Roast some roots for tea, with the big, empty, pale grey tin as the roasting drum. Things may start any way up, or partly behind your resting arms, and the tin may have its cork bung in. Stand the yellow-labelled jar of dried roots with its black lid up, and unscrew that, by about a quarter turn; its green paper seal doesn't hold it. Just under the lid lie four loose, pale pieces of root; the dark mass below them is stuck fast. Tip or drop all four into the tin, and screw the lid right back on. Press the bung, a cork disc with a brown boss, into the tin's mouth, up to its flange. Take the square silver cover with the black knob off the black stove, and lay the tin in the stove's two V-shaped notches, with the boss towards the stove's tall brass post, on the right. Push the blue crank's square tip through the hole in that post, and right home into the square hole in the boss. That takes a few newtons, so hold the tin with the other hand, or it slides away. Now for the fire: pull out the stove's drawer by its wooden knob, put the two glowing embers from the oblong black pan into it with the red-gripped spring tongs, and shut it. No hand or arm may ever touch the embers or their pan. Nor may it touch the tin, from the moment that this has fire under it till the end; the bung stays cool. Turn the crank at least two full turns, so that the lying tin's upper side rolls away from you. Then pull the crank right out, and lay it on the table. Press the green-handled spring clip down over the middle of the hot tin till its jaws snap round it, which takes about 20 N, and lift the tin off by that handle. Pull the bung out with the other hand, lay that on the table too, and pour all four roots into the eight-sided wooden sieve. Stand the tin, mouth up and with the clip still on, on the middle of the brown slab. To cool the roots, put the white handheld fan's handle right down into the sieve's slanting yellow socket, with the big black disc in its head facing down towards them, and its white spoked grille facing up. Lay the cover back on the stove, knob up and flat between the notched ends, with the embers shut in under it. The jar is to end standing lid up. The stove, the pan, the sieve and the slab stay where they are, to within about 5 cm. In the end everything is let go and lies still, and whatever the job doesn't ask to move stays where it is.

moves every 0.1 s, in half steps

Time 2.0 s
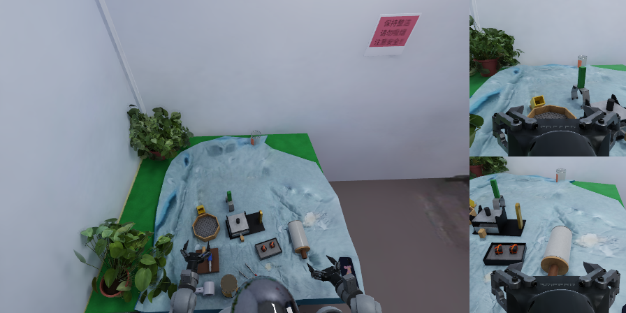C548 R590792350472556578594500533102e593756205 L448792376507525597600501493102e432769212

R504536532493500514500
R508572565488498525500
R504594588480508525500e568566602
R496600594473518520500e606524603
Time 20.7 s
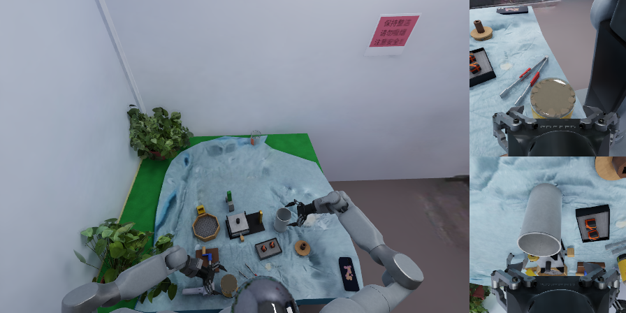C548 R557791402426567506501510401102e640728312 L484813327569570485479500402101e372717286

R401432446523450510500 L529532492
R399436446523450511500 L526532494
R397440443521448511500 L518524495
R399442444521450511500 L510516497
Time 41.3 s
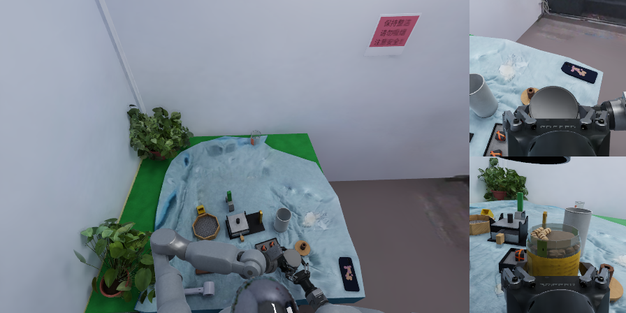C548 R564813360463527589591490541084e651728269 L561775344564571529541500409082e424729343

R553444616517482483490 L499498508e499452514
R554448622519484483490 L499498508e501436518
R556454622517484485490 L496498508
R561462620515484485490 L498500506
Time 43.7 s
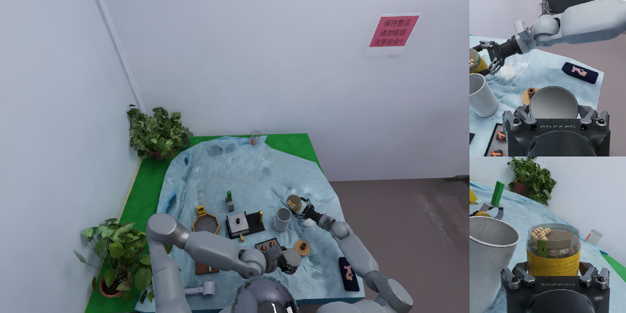C548 R577804433437528573561458568084e637751295 L560775345564571529541500409082e426704347

R496484506
R498484504
R498484504
R496484506
R496486506
R498486504
R498486504
R498486506
R498484506
R498484504
R496484504
R496484506
R498486506
R498486506
R496470504521500485490
R492454503538500470490
R484448495542496467490
R482450493542496465490
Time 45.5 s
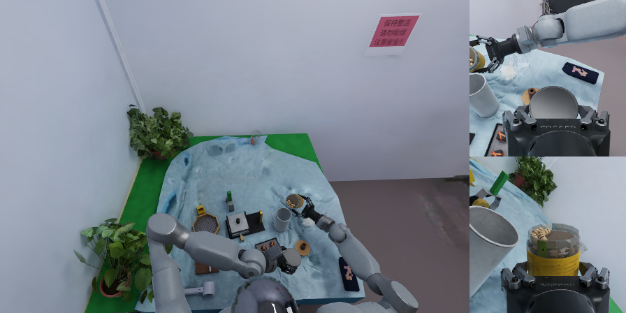C548 R578798434443522579549431554084e639749292 L560775345564571530542500409082e425704347

R484452493542498465490
R481454491542498467490
R479458487542498467490
R479460485542498465490
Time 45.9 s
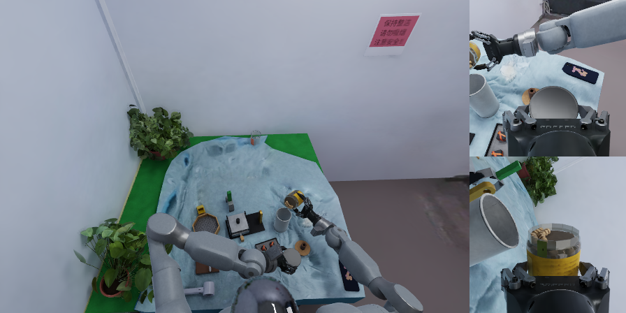C548 R576790432448511585526407528084e641748289 L560775345564571530542500409082e425704347

R479460483540498464490e501506482
R479460483540498464490e499508484
R479458485542498467490
R477460483542498467490
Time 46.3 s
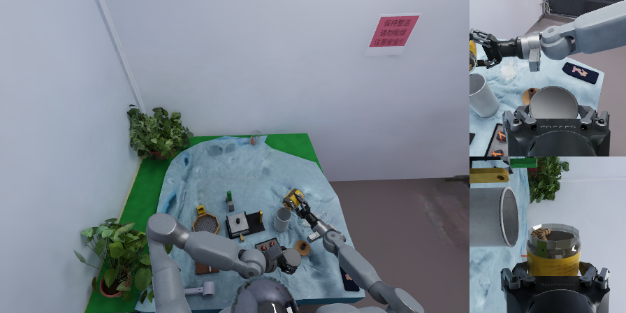C548 R573784429449500586498400498084e641748286 L560775345564571530542500409082e425704347

R475468480542500465490
R473470478540500464490
R473472478540498466490
R475472478540498466490
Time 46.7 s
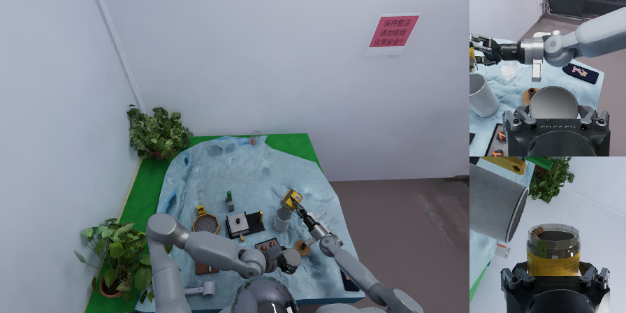C548 R568779425447488584472409469084e641749286 L560775345564571530542500409082e425704347

R479478479538500466490
R479478479536498468490
R485486489521498483490
R494492500506500496490
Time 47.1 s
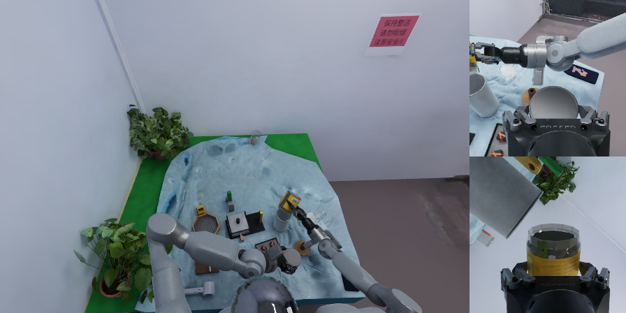C548 R566777421444482581457423453084e640749286 L560775345564571530542500409082e425704347

R496490502
R496488502
R507496514479498523490
R520506527453498543490
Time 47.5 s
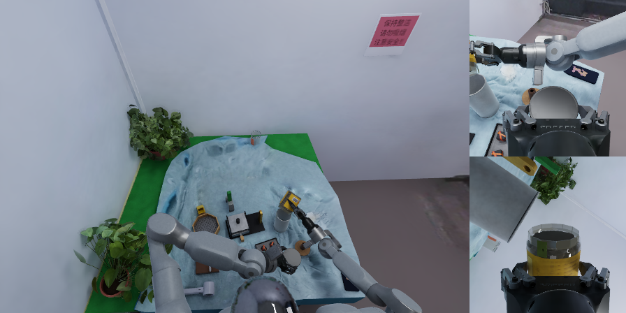C548 R566778423446484582463416460084e640750286 L560775345564571530542500409082e425704347

R524506530449498549490
R520506527449498549490e498504494
R518512527449500549490e496508498
R518514527451500551490
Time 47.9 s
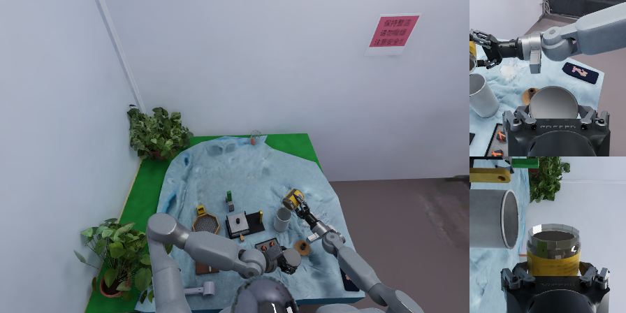C548 R572785429449502586503400505084e640750285 L560775345564571530542500409082e425704347

R515524523449498551490
R518524525449500549490
R515522523451500549490
R511522523451498549490
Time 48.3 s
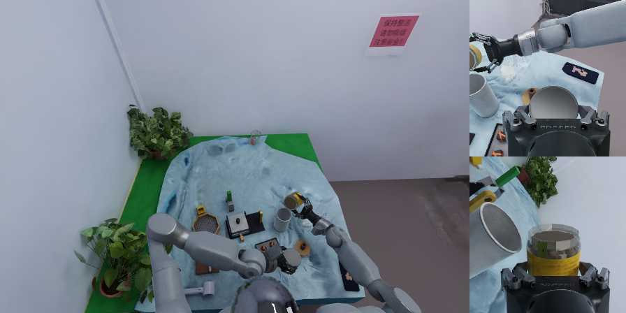C548 R575794432445518582539419544084e639751288 L560775345564571530542500409082e425704347

R509524519449498549490
R511522517449500549490
R529514492461506542490e492514496
R548510469474510532490e506502466
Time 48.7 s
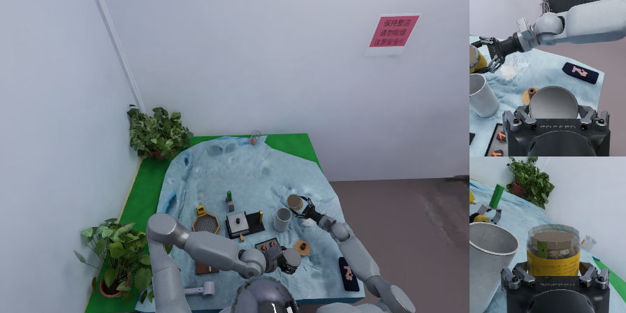C548 R577799432439525575560452564084e637753291 L560775345564571530542500409082e425704347

R551508425485512521490
R545504395493516514490
R508500374495514512490
R474500366493512514490
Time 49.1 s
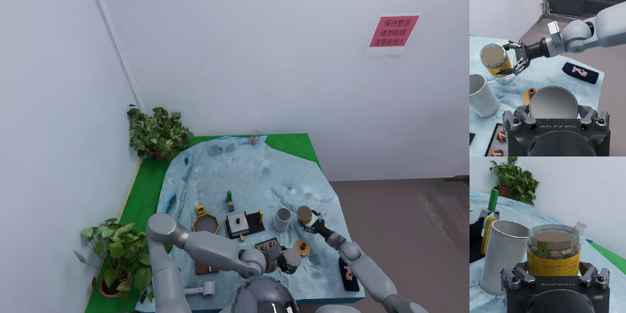C548 R587802411447524582575468558084e646742273 L560775345564571530542500409082e425704347

R446496368493512516490e527432426
R434500374493512516490e518444441
R426504377491512517490
R426508379491512515490
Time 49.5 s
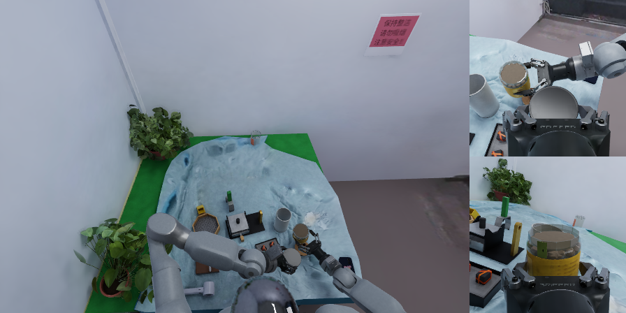C548 R578805386455524586584479549084e649731261 L560775345564571530542500409082e425704347

R423512381491512515490
R423518381491512517490e487514445
R427526385491514519490e474536428
R435532390489516519490
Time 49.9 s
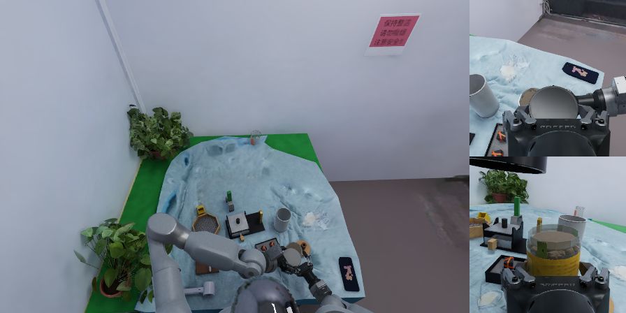C548 R565811362462526589591491541084e646733250 L560775345564571530542500409082e425704347

R442536404489514515490
R445536418491514513490
R465544454495508510490e455550445
R481556481498502506490
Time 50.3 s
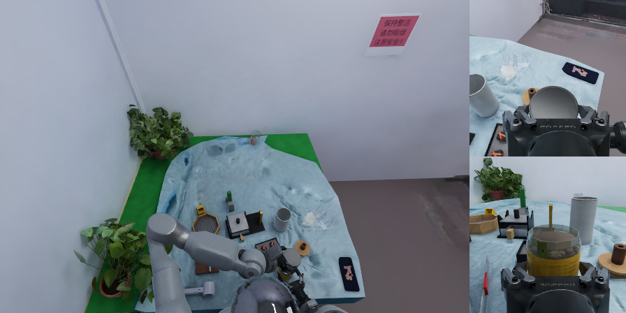C548 R556821348467529590594501534084e639742239 L560775345564571530542500409082e425704347

R502540502
R498516506
R496504506
R496508504
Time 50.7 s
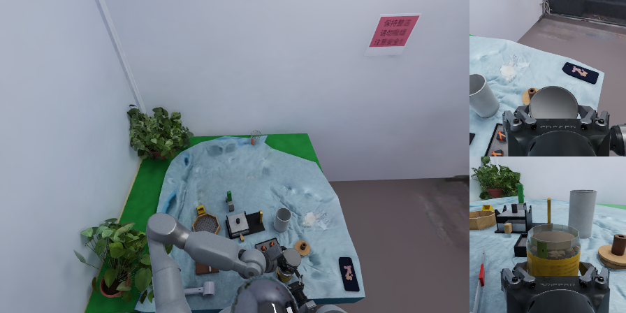C548 R556825349467528590594501534084e636746237 L560775345564571530542500409082e425704347

R498508502
R498508498
R500508498
R500508498
R500508496
R500508496
R500508496
R500506496
R500502496502500500490 L502530504494500506490
